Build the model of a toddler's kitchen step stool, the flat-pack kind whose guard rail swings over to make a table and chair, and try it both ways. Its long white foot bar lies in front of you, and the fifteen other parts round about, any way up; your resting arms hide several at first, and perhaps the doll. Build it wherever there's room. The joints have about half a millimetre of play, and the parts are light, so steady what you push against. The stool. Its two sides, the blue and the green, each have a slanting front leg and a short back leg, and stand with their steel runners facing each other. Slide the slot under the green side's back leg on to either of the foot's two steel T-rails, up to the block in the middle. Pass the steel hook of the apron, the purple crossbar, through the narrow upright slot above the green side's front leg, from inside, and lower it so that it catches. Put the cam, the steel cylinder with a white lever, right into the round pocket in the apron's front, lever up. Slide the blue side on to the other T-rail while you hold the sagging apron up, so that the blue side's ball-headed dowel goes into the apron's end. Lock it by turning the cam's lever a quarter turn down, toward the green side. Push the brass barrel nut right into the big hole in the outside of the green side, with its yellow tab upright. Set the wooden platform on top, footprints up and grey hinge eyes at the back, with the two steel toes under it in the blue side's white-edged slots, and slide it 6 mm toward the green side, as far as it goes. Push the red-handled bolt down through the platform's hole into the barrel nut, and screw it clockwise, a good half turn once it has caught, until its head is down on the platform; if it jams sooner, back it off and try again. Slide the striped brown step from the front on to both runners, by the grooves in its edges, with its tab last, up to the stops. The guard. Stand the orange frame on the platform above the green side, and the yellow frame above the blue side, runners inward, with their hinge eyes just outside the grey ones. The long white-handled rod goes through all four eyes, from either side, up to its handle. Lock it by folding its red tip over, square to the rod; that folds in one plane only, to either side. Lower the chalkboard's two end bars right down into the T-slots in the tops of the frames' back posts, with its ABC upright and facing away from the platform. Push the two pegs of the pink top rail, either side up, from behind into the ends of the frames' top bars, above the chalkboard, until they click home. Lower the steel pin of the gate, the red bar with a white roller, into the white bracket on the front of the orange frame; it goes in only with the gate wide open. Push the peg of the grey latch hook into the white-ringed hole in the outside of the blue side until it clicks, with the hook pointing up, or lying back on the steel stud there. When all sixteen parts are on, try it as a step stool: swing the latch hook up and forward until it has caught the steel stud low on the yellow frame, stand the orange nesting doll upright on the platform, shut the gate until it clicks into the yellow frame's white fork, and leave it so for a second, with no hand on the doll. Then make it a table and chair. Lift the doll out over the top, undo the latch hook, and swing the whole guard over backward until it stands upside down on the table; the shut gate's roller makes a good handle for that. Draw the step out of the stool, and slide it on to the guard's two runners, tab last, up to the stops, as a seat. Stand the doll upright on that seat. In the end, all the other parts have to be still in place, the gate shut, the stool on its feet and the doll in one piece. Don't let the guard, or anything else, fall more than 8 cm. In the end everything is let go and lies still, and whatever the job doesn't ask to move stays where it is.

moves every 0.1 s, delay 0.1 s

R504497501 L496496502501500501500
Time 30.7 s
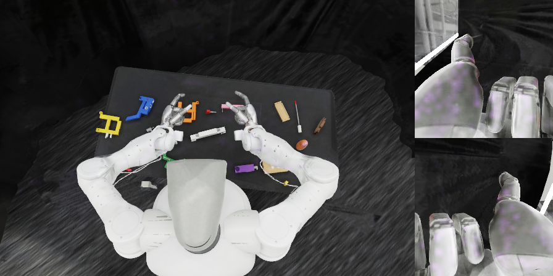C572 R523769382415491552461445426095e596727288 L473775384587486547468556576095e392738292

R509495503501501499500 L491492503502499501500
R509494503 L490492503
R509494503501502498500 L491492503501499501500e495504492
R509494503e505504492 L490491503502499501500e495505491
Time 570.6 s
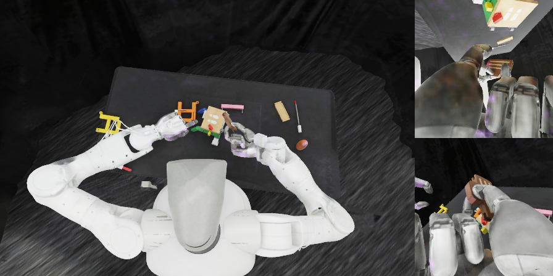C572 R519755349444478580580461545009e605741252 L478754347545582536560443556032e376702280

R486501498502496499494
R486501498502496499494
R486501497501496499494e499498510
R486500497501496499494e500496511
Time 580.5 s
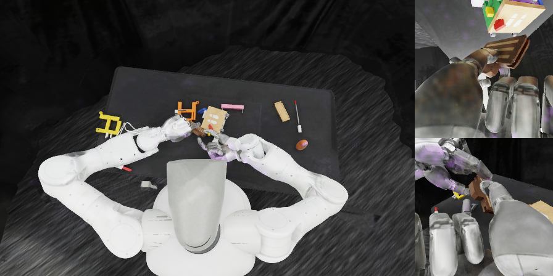C572 R492760339420479556557446562032e602736273 L483764348547581536559441556010e380704287

R503498498
R503498498
R503499498
R502499498
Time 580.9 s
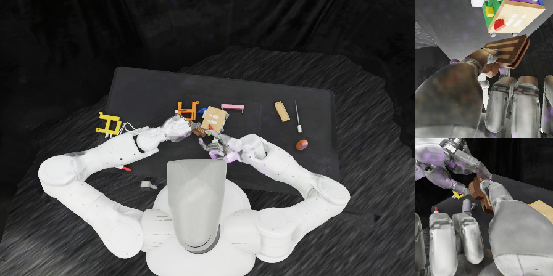C572 R493759338420479556557446562032e603735272 L483764348547581536559441556010e380704287

R501499499
R502498499
R503498498
R503498498
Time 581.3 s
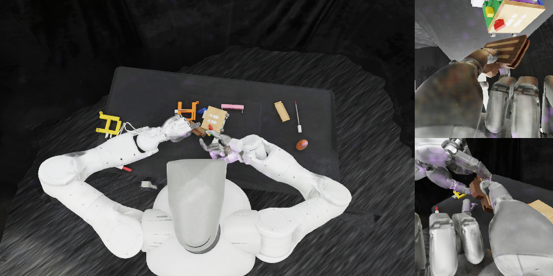C572 R494759337420479556557446562032e604734271 L483764348547581536559441556010e380704287

R502499499
Re501494502
Re501495503
hold
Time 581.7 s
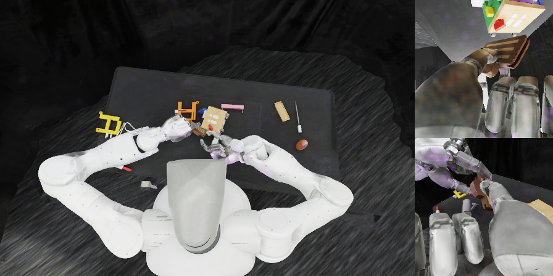C572 R494758337420478556557446562032e604733271 L483764348547581536559441556010e380704287

hold
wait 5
R500494502 L500499501499499500493
R500488503 L499499502497499499493
R499486503 L499498502497498498493
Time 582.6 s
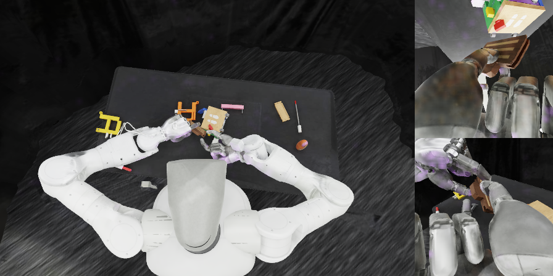C572 R495757338420479556557446562032e605732271 L482764349547581535558442557010e380704287

R499492502
R500492503 L500499501498499499493
R500489505 L500499502496498498493
R500487506 L500499502496498498493
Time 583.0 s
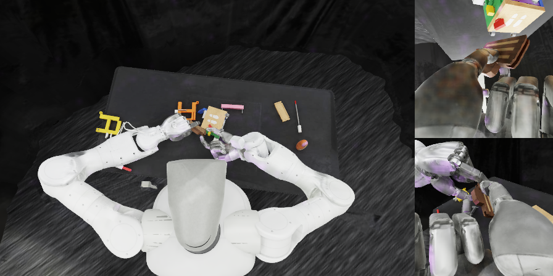C572 R494752339420479556557446562032e605731272 L482763349548581533556443560010e380704287

R500487506 L500500501496498498493
R499487506 L499500501496498498493
R499487507 L499499502496498499493
R500487507 L499499502496498499493
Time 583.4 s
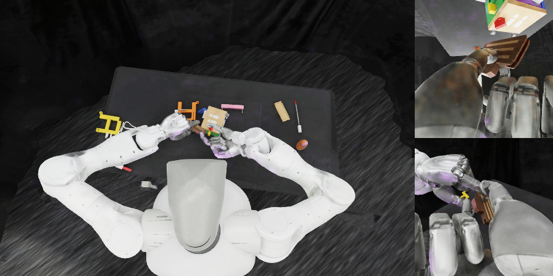C572 R494747342420479556557446562032e604730274 L482763350549582530552445565010e380705287

R500490504e500491505 L500499501497498498493
R500495507e499492507 L500500502496497498493
R501497513 L499500503494496497493
R501498514 L499500503493496497493
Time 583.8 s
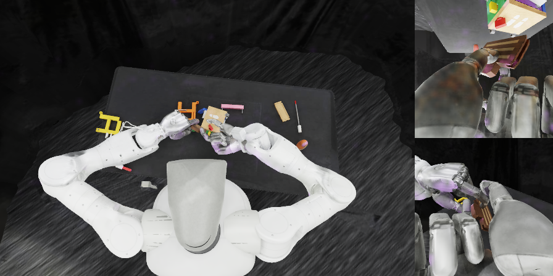C572 R495743345420479556558446562032e604727276 L482763351550582527548447570010e380705287

R501498513 L499500503493497497493
R501498511 L499500503495497497493
R500504508 L499501504492495496493
R500510507 L499502505488493494493
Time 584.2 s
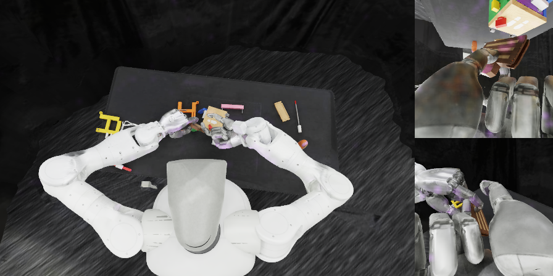C572 R496743350420479556558446562032e602728279 L481763352552582522542453577010e380705287

R500509505 L499502504491495495493
R500504502e500495503 L499502504490495495493
Re501493502 L498503506486493493493
L498504506485492492493
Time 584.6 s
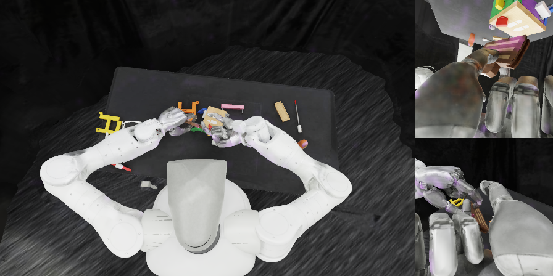C572 R496746352420479556557446562032e602728280 L481764355558581513531464588010e381707288

L498505506485492492493
L498505506485492493493
L499505506485492493493
L499506507485491492493
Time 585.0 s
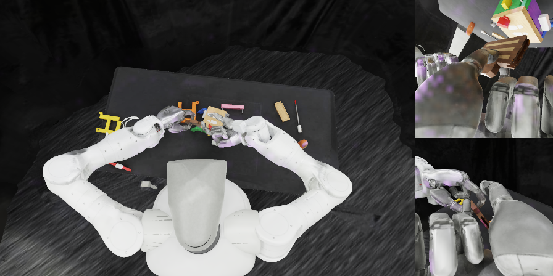C572 R496746352420479556557446562032e602727280 L480766357565576503516482597010e381709289

L498507507485491492493
L498508506485492493493
L498508506485492493493
L498508506485492492493
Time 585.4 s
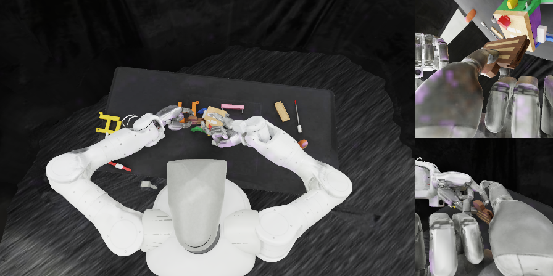C572 R496746352420479556557446562032e602727280 L479769361573568496503504600010e382711290

Re501494502 L498508507485492492493
Re501494502 L499509507485492493493
L499510506485492493493
L499510506485492492493
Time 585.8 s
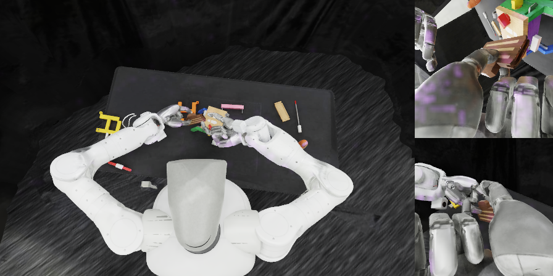C572 R496746352420478556557446562032e602726281 L478773364581558491492526596010e383714292

L498511506485492492493
L498511506485492492493
L499511506485491492493
L499512506485492493493
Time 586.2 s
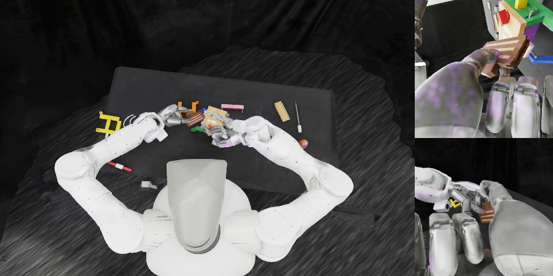C572 R496746352420479556557446562032e602725281 L477777367588547490484548586010e385717293

L499512506485492493493
L500507503491495495493
L500507503491496495493
L499510505488494494493
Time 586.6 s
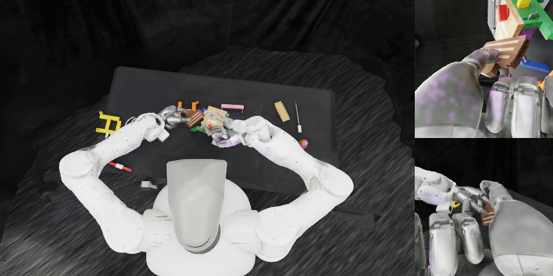C572 R496746352420478556557446562032e602725281 L476782369592538491481564574010e387720294

L500508503491495496493
L500508503491495495493
L499510506489494493493
L500509504491496495493
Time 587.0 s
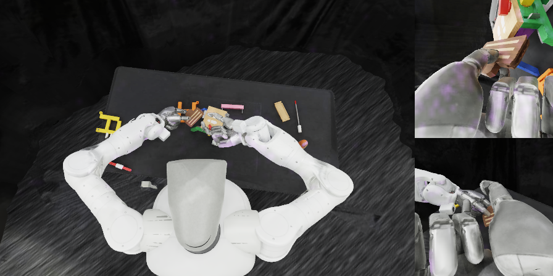C572 R496746352420478556557446562032e602725281 L475786371595529494480576562010e388722295

L500508503491495496493
L499510504489494494493
L499510504491495495493
L500510504491495495493
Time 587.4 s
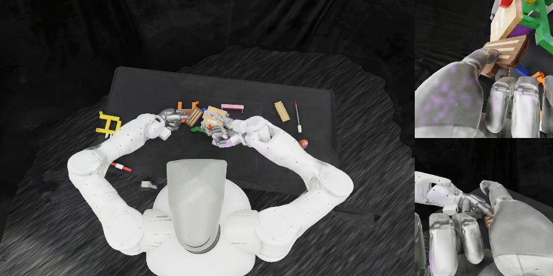C572 R496746352420478556557446562032e602725281 L475790373597522498481585549010e390726296

L500511505489494494493
Re501495501 L500510503490495495493
Re501494501 L500510503491495495493
L500511504490495494493
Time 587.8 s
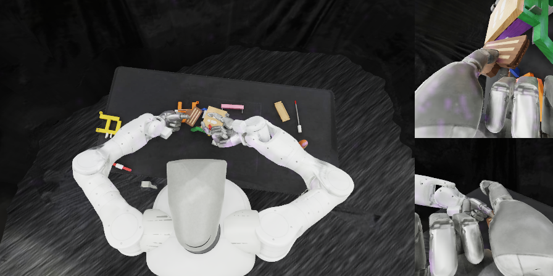C572 R496746352420478556557446562032e602724281 L474795375599516504484593534010e392729297

L500511503490495495493
L501505502495497497493
L501505502496498497493
L500507503494497496493
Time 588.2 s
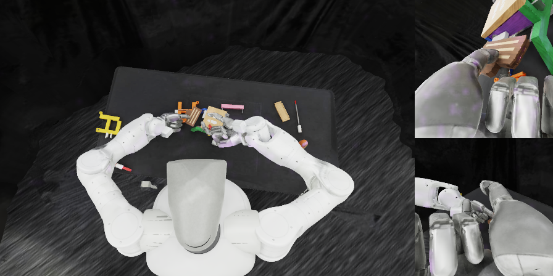C572 R496746352420479556557446562032e602724281 L474798376599511508487597523010e395731298

L500508502493497497493
L500506502494497497493
L501505502495497497493
L501504501497498498493e504497505
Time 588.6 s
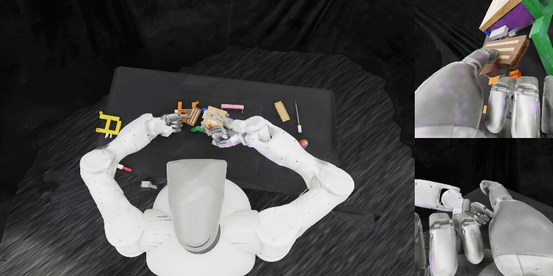C572 R496746352420479556557446562032e602724281 L473802377599508512490599513010e396733299

L501503502497499498493e505496505
L500502503497498498493
L501504501497498498493
L500504501497499498493
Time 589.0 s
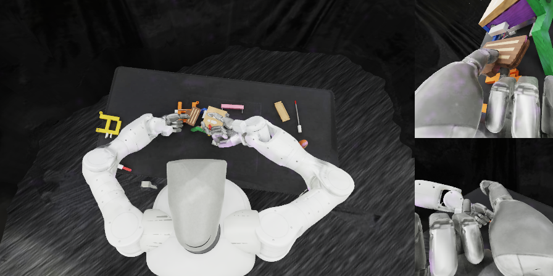C572 R496746352420478556557446562032e602724281 L473804378599506514492599509010e398733300

L501503501498499498493
L501502501498499498493
L501502501498499498493
L501502501498499499493e504496505
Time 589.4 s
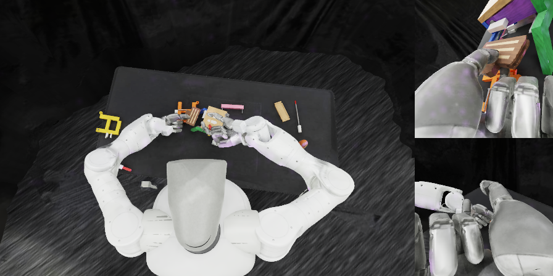C572 R496746352420478556557446562032e602724281 L473805378599505516494600505010e399734300

L501503501498499499493e504495505
L500501502498499498493
L500502501
L501502501498499499493
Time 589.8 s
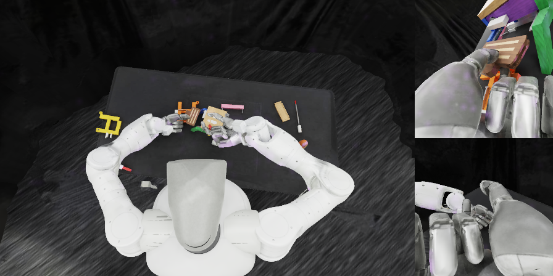C572 R496746352420478556557446562032e602724281 L473807379598504517495600502010e401734301

L501502501498498499493
L501502501498498498493
L501502501
L501501500e504496504
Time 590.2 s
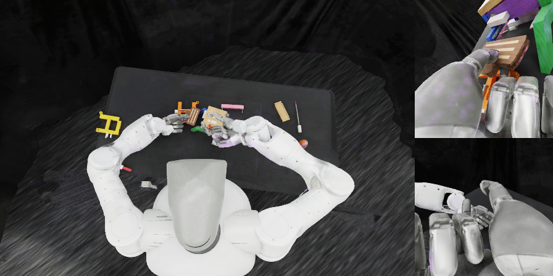C572 R496746352420478556557446562032e602724281 L473808379598503519497600499010e401735301

Le503495504
hold
hold
hold
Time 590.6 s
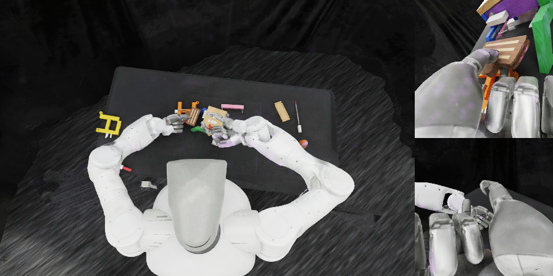C572 R496746352420478556557446562032e602724281 L473808379598503519497600499010e402734302

hold
hold
L502500500499500500493
L503500499498500500493
L502500499
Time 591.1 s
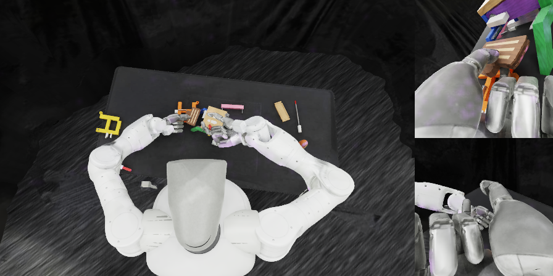C572 R496746352420478556557446562032e602724281 L474808379598503519497600498010e402734302

L502499499499499501493
L503499499
L502499500499500501493
Le502495504
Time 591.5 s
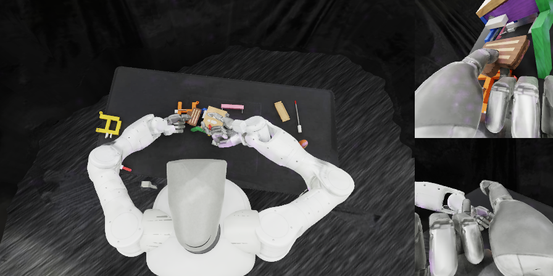C572 R496746352420478556557446562032e602724281 L475808378598504520496600497010e402733303

Le502495503
hold
hold
hold
